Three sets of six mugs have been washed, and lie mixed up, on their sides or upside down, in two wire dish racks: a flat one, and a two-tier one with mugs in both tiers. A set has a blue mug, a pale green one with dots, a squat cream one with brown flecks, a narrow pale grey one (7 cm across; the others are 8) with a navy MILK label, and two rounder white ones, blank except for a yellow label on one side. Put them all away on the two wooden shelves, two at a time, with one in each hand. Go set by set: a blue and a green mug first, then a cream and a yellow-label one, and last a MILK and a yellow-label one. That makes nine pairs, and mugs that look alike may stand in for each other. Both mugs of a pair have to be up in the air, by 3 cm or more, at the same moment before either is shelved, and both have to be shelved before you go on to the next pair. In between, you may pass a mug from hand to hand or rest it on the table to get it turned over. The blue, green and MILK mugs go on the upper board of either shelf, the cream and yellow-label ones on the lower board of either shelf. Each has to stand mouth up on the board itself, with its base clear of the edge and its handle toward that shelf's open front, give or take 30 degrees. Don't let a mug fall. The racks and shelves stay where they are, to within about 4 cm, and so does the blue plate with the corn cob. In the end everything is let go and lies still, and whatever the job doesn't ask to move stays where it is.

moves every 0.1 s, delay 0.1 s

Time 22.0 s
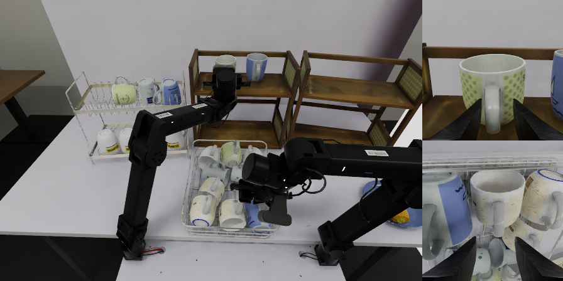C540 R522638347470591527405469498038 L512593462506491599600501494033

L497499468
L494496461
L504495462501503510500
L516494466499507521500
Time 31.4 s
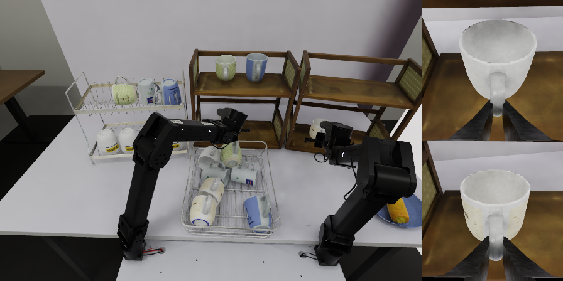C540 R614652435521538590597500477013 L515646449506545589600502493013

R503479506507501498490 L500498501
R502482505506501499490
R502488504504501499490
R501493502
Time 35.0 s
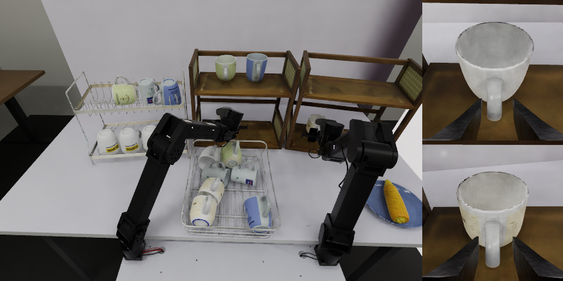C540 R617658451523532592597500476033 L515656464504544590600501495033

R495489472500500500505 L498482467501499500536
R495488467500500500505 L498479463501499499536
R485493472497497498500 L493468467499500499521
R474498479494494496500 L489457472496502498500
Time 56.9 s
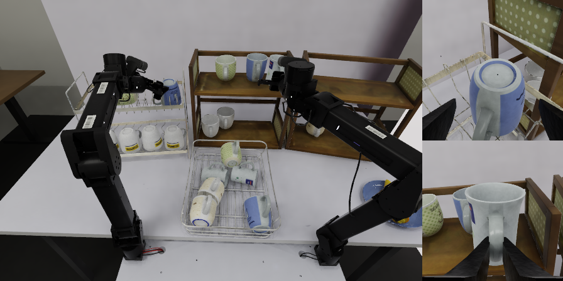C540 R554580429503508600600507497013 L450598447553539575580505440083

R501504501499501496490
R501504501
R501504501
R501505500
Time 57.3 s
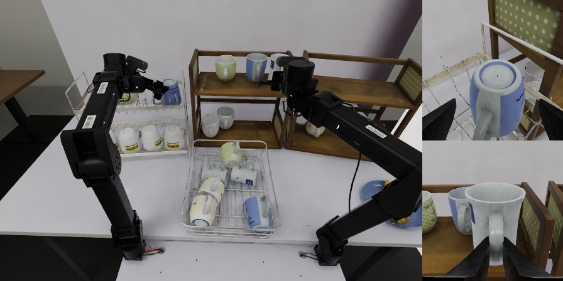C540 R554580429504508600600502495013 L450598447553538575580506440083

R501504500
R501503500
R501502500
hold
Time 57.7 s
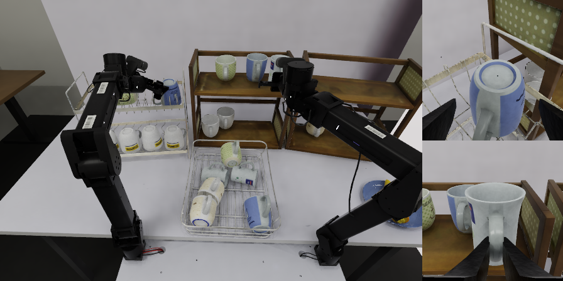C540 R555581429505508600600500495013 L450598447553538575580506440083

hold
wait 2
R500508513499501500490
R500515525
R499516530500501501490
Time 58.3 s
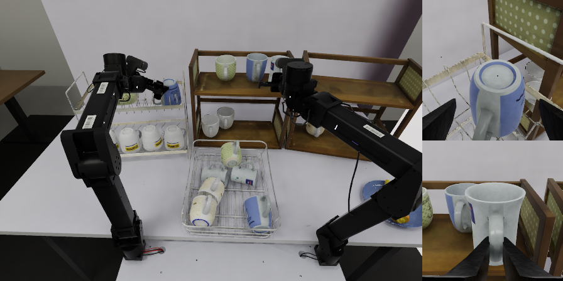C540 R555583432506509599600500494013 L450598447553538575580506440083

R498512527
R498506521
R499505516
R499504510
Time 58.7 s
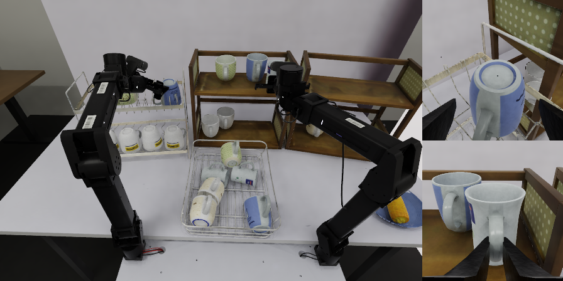C540 R556589441508511599600500492013 L450598447553538575580506440083

R498505506
R497505503
R498505502
R498502501
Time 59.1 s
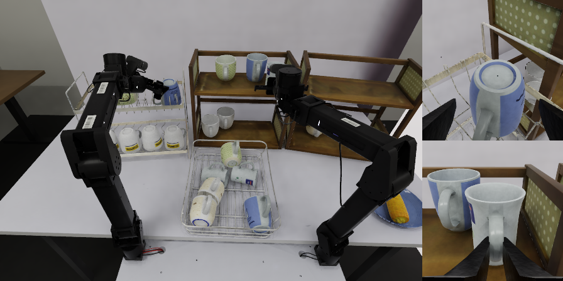C540 R556592443507510599600500492013 L450598447553538575580506440083

R498500501
R498499501501499500522
R498499501501499500522
R498501500500499500516
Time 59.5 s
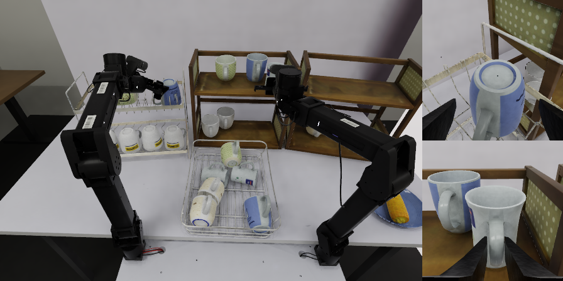C540 R556591443507507599600502492025 L450598447553538575580506440083

R498509501497499498500
R498509501496500498500
R499508501497500499500
R499504500
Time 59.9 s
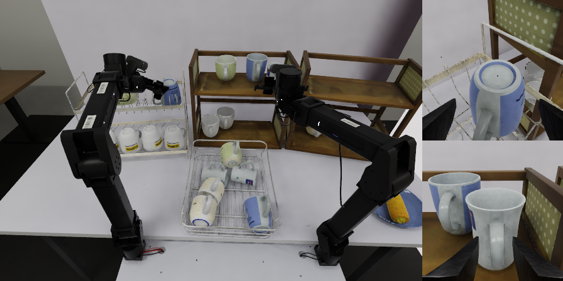C540 R556592444507508599600501493033 L450598447553538575580506440083

hold
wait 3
R499500489
R498499478
R500495469
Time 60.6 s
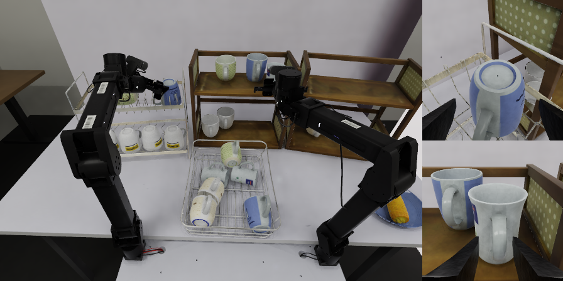C540 R555592441506509599600501494033 L450598447553538575580506440083

R503495466
R497504474496499500505
R490513482493497500505
R482525495487493500500
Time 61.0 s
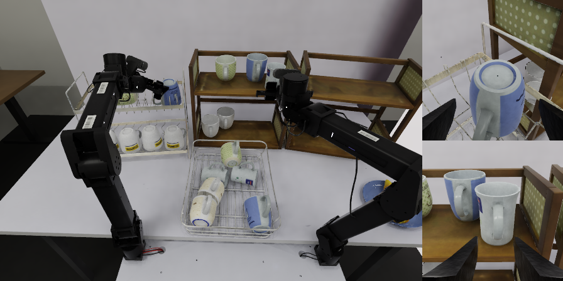C540 R554589430505509599600502495036 L450598447553538575580506440083

R478530503484491501500
R471539506477488504500
R468546506472486506500
R467555499466487508500
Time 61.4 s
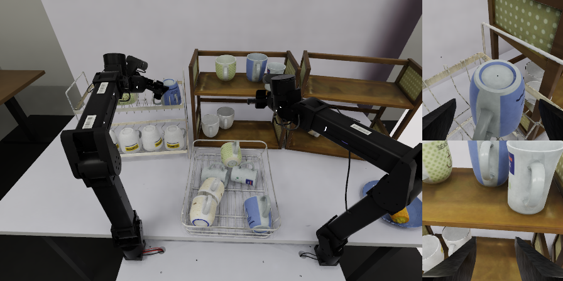C540 R544602431491533594600504508038 L450598447553538575580506440083

R468559492462489509500
R471558484460492509500
R475556479460495508500
R482547476463498507500
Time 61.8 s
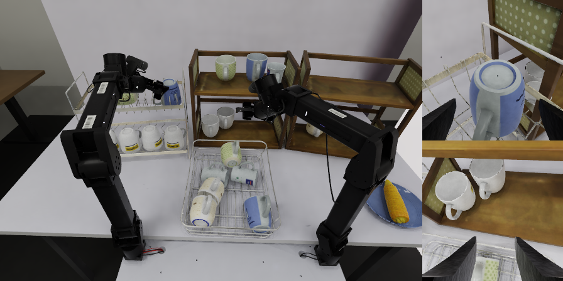C540 R531624428473571565596522515038 L450598447553538575580506440083

R486539476467500506500
R491526480475501504500
R494519484481502503500
R497509491490501501500
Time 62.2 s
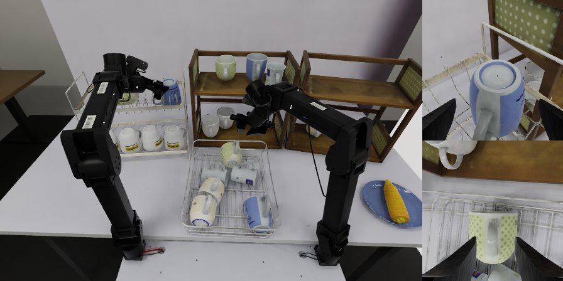C540 R527636422468587536594532506038 L450598447553538575580506440083

R500503497496501500500
hold
hold
hold
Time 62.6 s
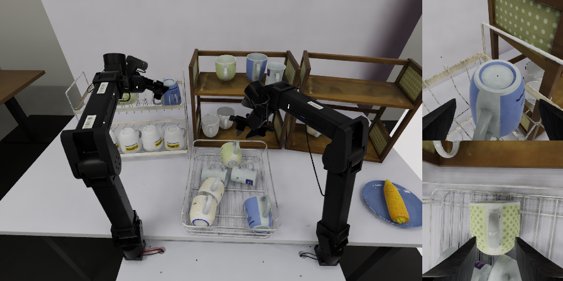C540 R526638420467590529594534502038 L450598447553538575580506440083

R495511503500499498500 L506504507500500499500
R489521505500498497500 L512508515
R489524506501498497500 L512510519
R493520506 L511510518500499499500
R496513507 L508506516
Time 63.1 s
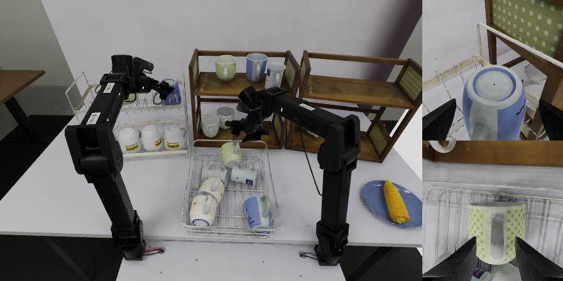C540 R522645421468591527595532504038 L454601452554538575580505440083

R497511506 L508505515
R498507503 L506506513
R500504501 L505503511
R500502501500501499462 L503500507
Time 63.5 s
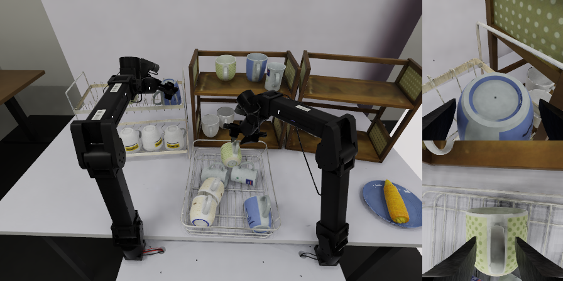C540 R521648422468591528595532504038 L458604457554538575580504440083

R501502501500501499462 L501499504
R501501501500500499477 L500499502
R501501500500500500488 L499500502
R501501500500500500488 L499500502
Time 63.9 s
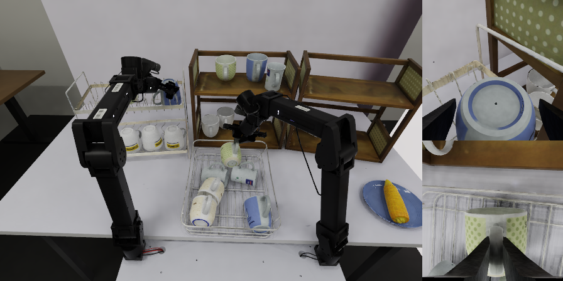C540 R521648422468591528595532503013 L458603457554538575580505441083

R501501501500500500488
R501501501 L499500501500499500460
R500500500 L500500501500500500460
L500500500500500500460
L500500500500500500460
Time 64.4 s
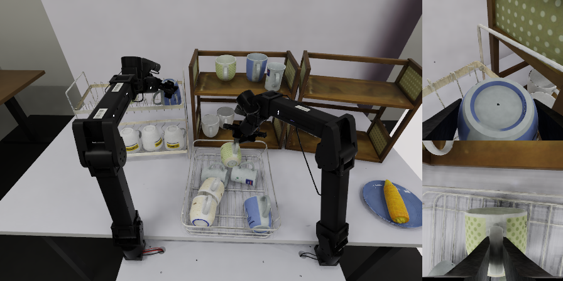C540 R521648422468591528595532503013 L458603458553537576581505441071

L500500500500500500460
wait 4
R500490500 L498493503
R499479500 L495487507
R500471500 L495476506
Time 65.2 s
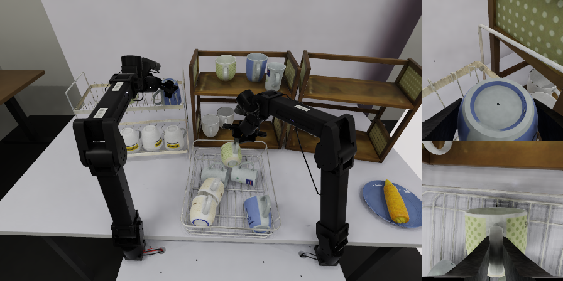C540 R521647422469591527595531503013 L458603459553539575581504441071

R500467499 L497466503
R511463495504500502490 L501459499504501500490
R521458492506501502490 L501459497503501500490
R531447493512502504490 L503469497501502500490
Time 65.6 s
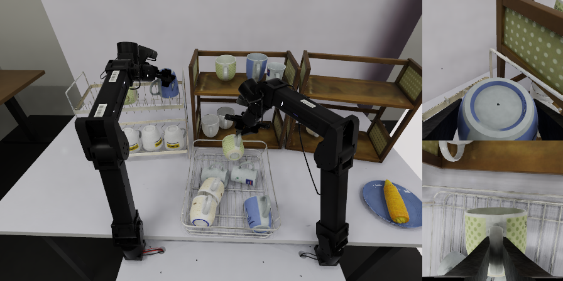C540 R524636421469591529595531504013 L456592461552539576581504442071

R537442495516502505490 L506478497501503500490
R543440495520503505490 L500479498502500500490
R545441494522504504490 L492473498505497500490
R547442493525505503490 L489457497509491496490
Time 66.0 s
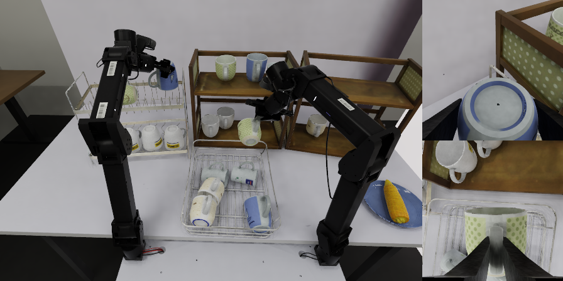C540 R540615418467581548594534506013 L456585460552539576582504442071

R547442491527506503490 L489447496511486491490
R549442489529508501490 L502442493511486484490
R550442487530509500490 L512438490512488479490
R552442486532511497490 L527440487510491470490
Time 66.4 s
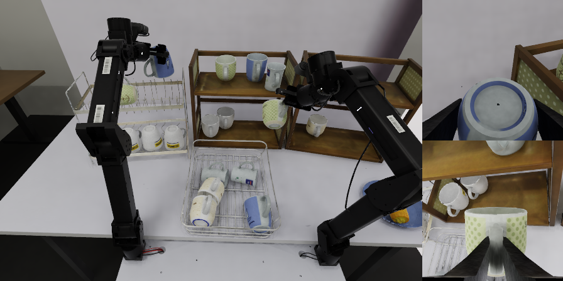C540 R560596413473562574594532508013 L453570460542527587591497458071

R553442486533513495490 L533442486509492462490
R554445491532516493490 L538453487505495457490
R554449495531518491490 L540461488503498455490
R549462508526517491490 L541472488500500454490
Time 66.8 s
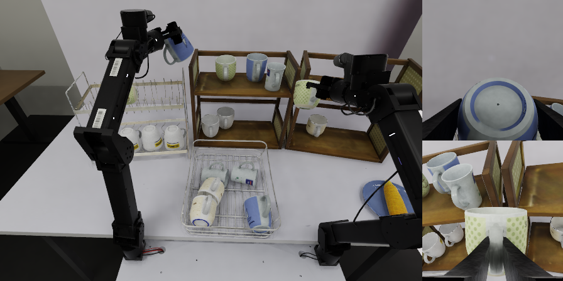C540 R581580407493532594597523499013 L468555455542505591583458464071

R543473519522514491490 L538476488498501453490
R537489536519511492490 L537479486497503453490
R533498547519508491490 L536482484497504453490
R531498549522506491490 L535485481497506454490
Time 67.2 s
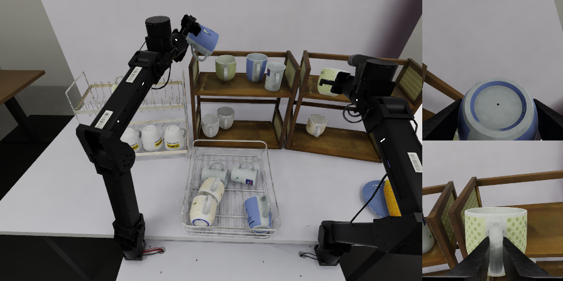C540 R597577415514514598598513485013 L483553452542493590553421469071

R530492545525504490490 L533487480496507454490
R525482531526502490490 L530490478495508454490
R519477518525501490490 L529492476494508454490
R512475507521500492490 L527495474494509454490
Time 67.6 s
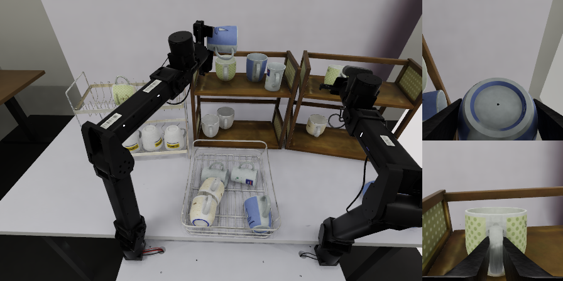C540 R611586435523492597597505477013 L500556445542481589496402481071

R507477501518499493490 L525496472493510454490
R501480497512499495490 L522499470493511454490
R497482496508499497490 L520501469492512454490
R496483495506499498490 L517502468492512455490
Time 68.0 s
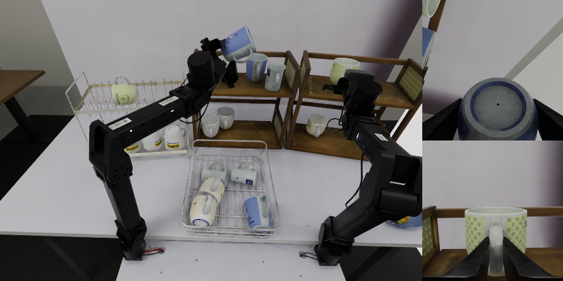C540 R615585438523478595597502476013 L513562436540473587446416500071

R496484495506499499490 L514503468492512457490
R496485496506498499490 L507500473494509464490
R496485496505498499490 L503497478496507471490
R497489496504499500490 L497491487499504482490
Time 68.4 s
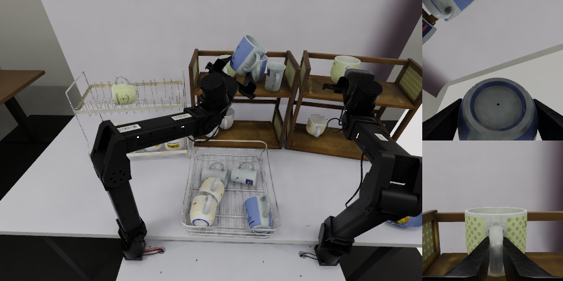C540 R615583437523476594597501477013 L520569426538468587416449518071

R499493498 L495487492502502491490
R499495499 L494487495503501495490
R500497499 L495488496503500496490
L495489496503500497490
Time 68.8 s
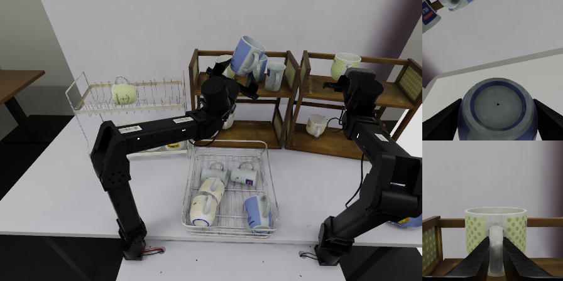C540 R614581437522473594597502478013 L520569425537467587412457521071

L496489496503500497490
L497491497502500498490
L498495498
L499497499
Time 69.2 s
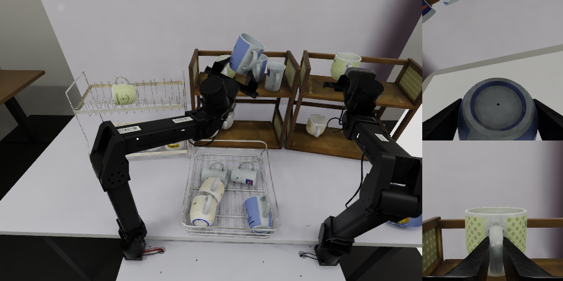C540 R614581437522473594597502478013 L519567424536464586411459520071

L500498499
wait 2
R502507512499499500490
R504514525
R505518530
